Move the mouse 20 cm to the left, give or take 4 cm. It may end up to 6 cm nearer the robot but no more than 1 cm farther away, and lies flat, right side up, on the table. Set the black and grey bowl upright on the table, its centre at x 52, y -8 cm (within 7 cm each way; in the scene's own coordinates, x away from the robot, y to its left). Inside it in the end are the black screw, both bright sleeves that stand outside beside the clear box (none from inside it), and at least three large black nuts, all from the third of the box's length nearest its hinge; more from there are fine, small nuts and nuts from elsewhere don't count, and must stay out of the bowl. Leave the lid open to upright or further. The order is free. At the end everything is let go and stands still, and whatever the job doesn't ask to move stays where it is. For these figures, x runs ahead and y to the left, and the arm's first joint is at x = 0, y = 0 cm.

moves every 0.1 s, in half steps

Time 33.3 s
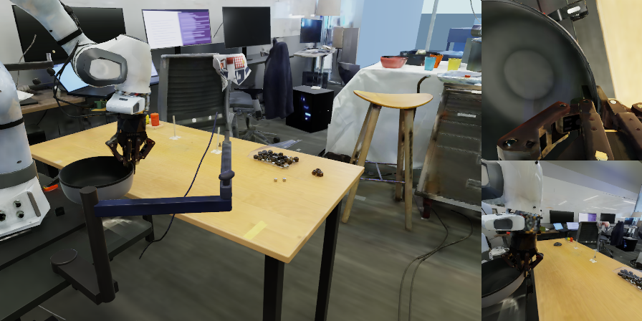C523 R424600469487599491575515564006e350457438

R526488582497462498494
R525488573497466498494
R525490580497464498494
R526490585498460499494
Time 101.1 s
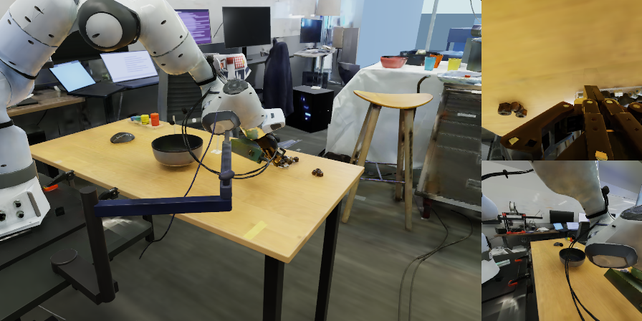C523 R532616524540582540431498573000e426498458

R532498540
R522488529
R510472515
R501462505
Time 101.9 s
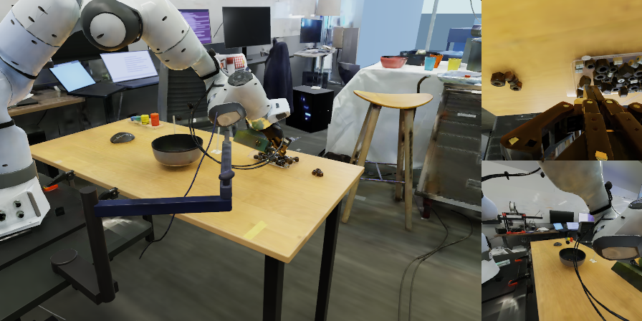C523 R537608530542580542430499572000e425498461

R444440516494500503500
R440442516494500503500
R434444517494502503500
R432444518494502506500
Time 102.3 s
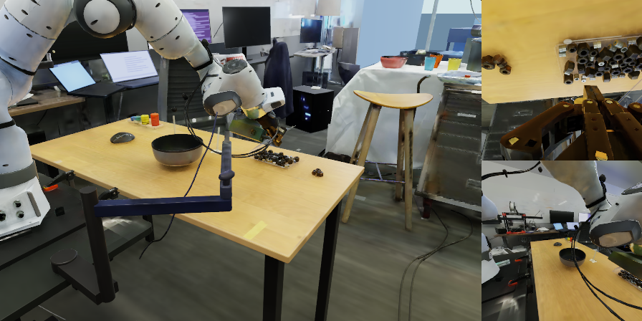C523 R532601534542580543430499571000e421492462

R427446522494502506500
R424446522494502503500
R419448524494504503500
R416452525494504503500
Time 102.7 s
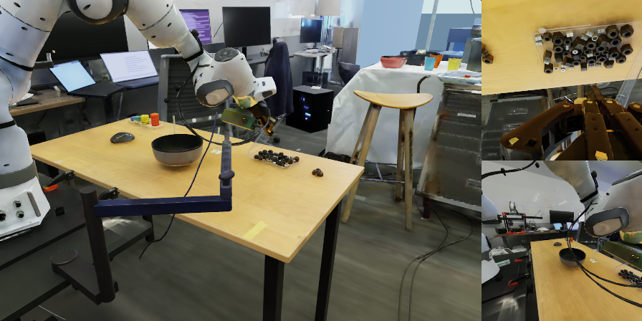C523 R525594540541580543429498571000e416486465

R414456528494506503500
R411458529494506503500
R408464534492508502500
R406468537491510504500
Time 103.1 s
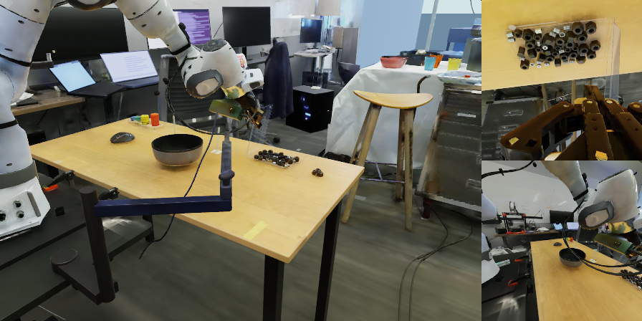C523 R515590548540582542430498571000e409480469

R426476524492508502500
R425482525492510502500
R426488526491512504500
R435492520491512504500
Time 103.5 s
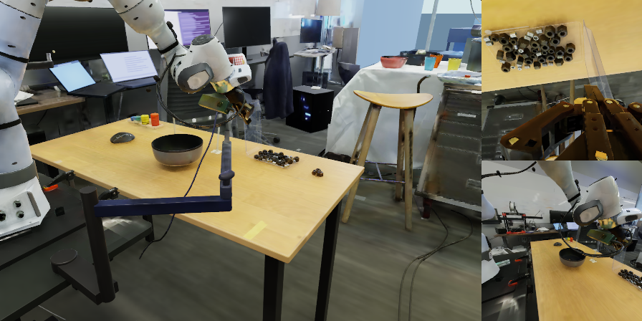C523 R506588555540583539432499573000e402477476

R428498527492510505500
R431502527492510505500
R434504521492510505500
R445502514492510505500
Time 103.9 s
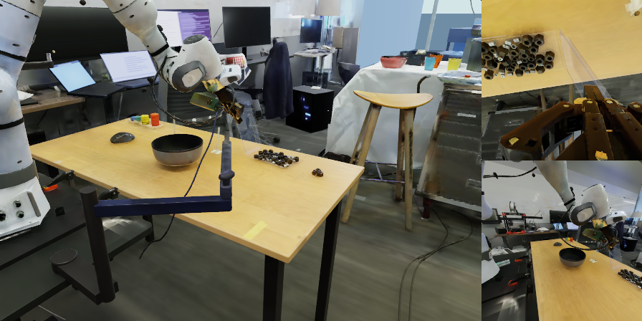C523 R498590562539585536434499575000e398476482

R451502508492508505500
R460500502494508503500
R466500499495508504500
R470500496496508502500
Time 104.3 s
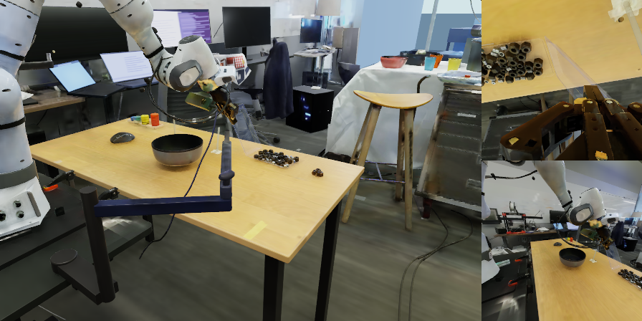C523 R494592565538586534436499577000e395476485

R472500497496506502500
R473500495495506501500
R472502497495506501500
R473502498496506502500
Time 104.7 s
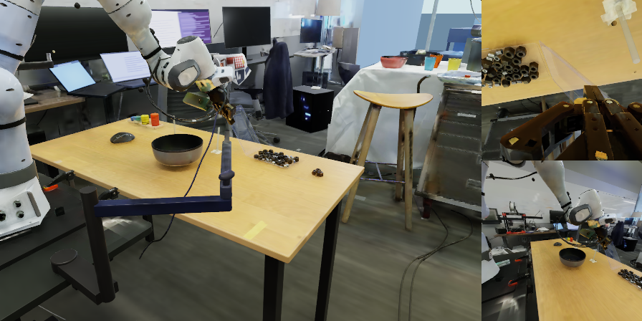C523 R491593567538587532437499577000e394476487

R477500496496504502500
R483498493
R488498488
R491496488
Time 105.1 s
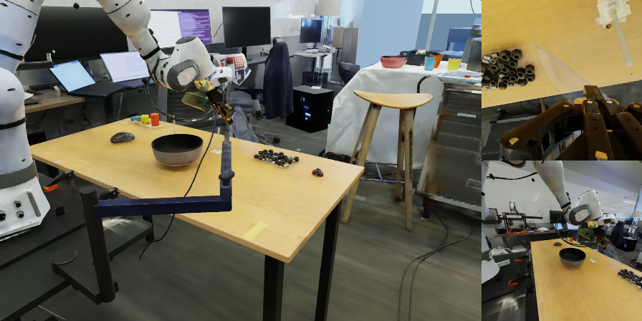C523 R490593567538587532437499577000e393476487

R491496488
R491496488e482492503
R490496489e482492503
R490496489
R488496493
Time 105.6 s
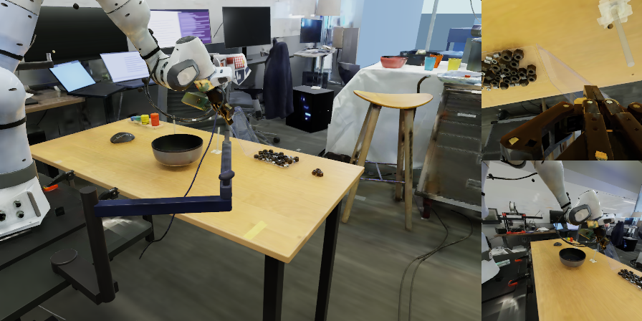C523 R490593567538587532437499578000e393476488

R489496491
R490496489
R490496489
R489496491
R489496491
R489496491
R489496491
R489496491
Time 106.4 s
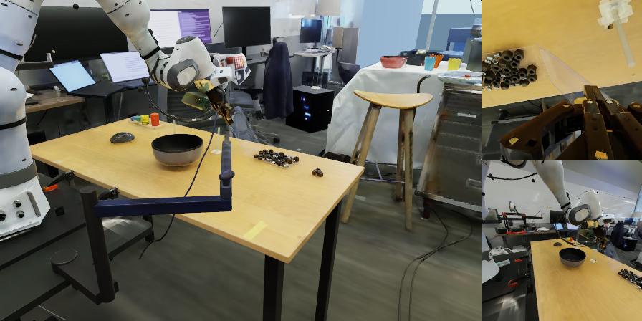C523 R490593567538587531437500578000e392476488

R489496491
R490494494
R491494495
R494492494
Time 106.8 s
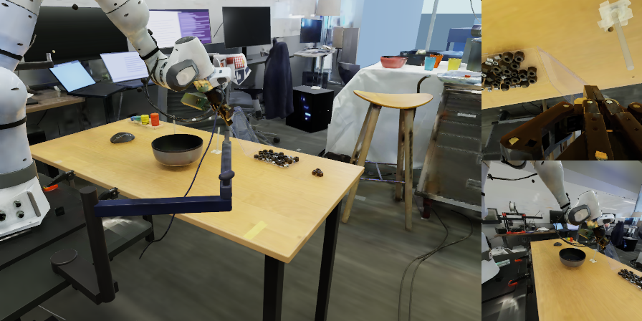C523 R490594567538587530437500578000e392476489

R494492494
R494492494
R493492496
R493492496
R493492496
R493494496
R495494497
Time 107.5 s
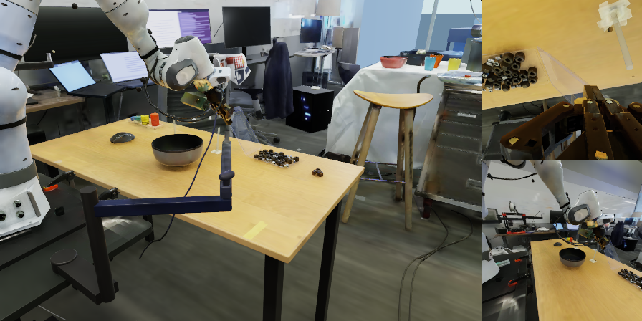C523 R489593566538587530437500578000e391476488

R495496497
R497496498
R497498498
hold
R511500490500510504500
R524502484499518509500
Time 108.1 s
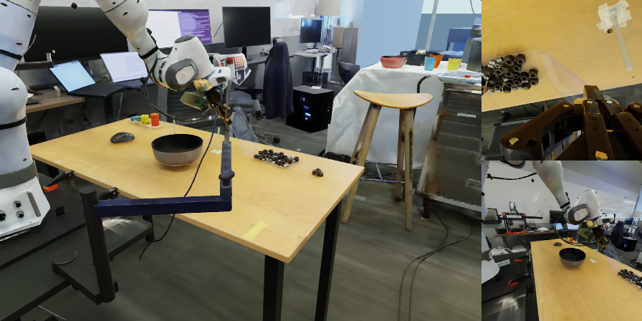C523 R489593565538588529439499579000e391476488

R543504474498528515500
R560504473497534521500
R572506473496540523500
R581512476497542524500
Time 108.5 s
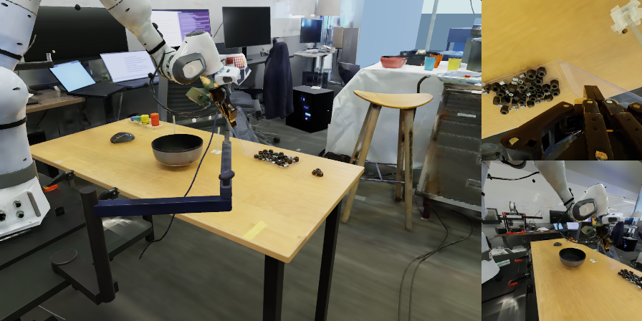C523 R495593558531592522454495589000e392476488

R580522482496544523500
R579530488496544523500
R571534493496544523514
R566536499496544523507
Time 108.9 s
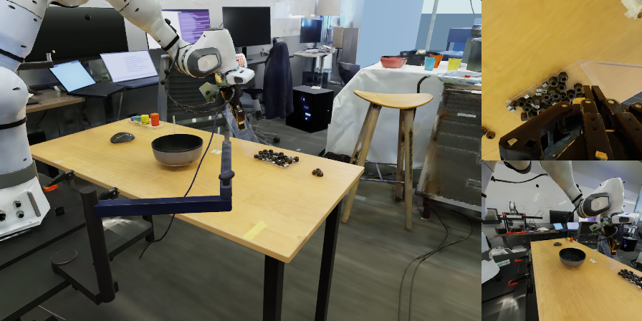C523 R502594554522596514475492597007e396481491

R559534502495544525511
R556534503495544525500
R554534504495544525513
R552536503495544525508
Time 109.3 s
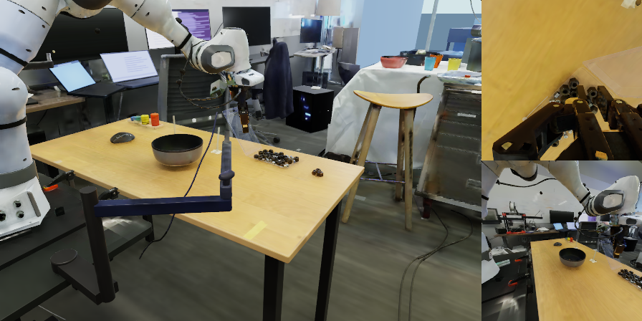C523 R505596553511599507498493600019e401487494

R549540503495546525513
R546542504495546525507
R546550504495540520509
R545556503495532516500
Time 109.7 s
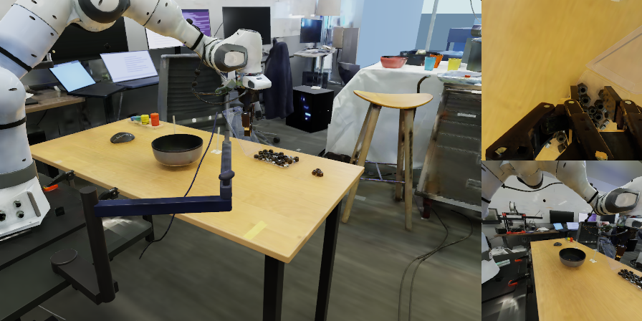C523 R507599552499600504519496598031e406495496

R540564503498522508500
R535566504498514503500
R528562503499508502500
R526548504
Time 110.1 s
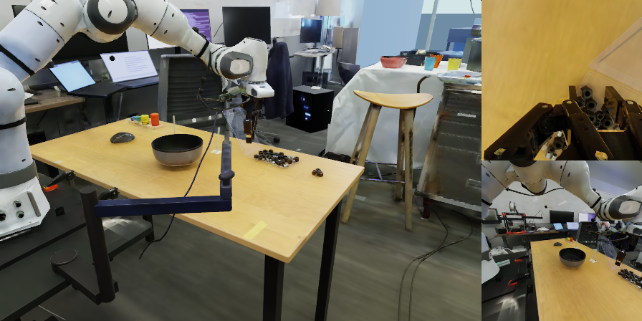C523 R509606552496600502525499597032e410502498

R524540503
R524534503
R522534502
R522536502
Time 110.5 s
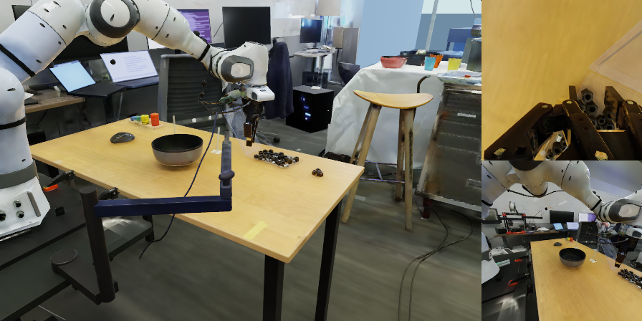C523 R509609553496600502525499597032e411504499

R522540502
R522540502
R524536503
R524530503
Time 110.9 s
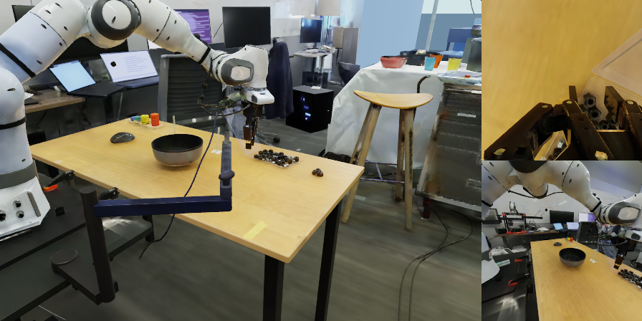C523 R508612552495600501525500597032e411505499

R526524504504504498500
R526520504505504496500
R526520504505504496500
R524520503
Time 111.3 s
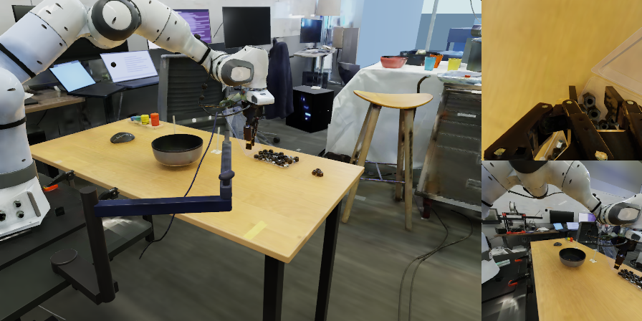C523 R509612553495600502525500597032e411506499

R522520502
R522520502
R522520502
R522520502
R522520502
R522520502
R521520501
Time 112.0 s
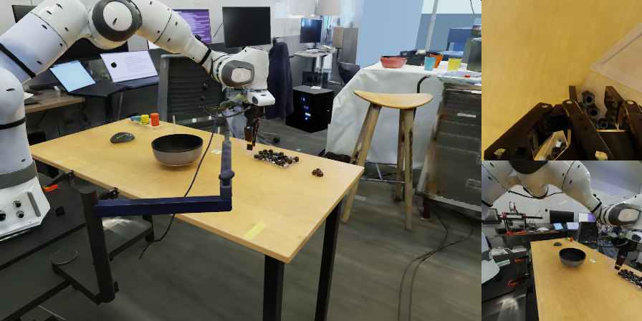C523 R510613553496600503526498597032e412506499

R516516500
R511510502
R504502505
R500496504
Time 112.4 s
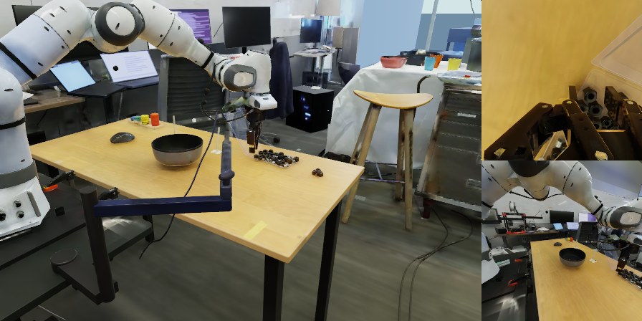C523 R512615552497600504527497596032e413508498

R497494505
R496494502
R497496501
R497496501
R497496501
R497496501
R496496500
R496496500
R497506501
R497516501497498501500
R496524502
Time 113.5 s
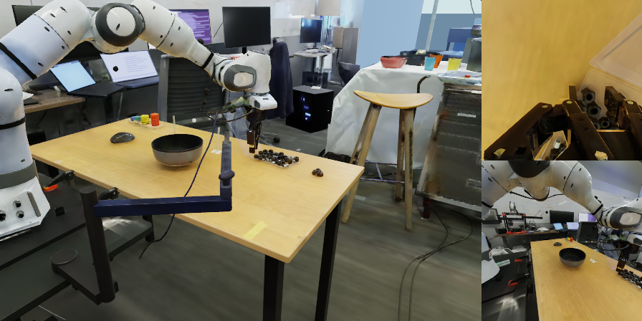C523 R512616553496600504527497596032e414509498

R497528501
R499520502
R502516501
R502512501
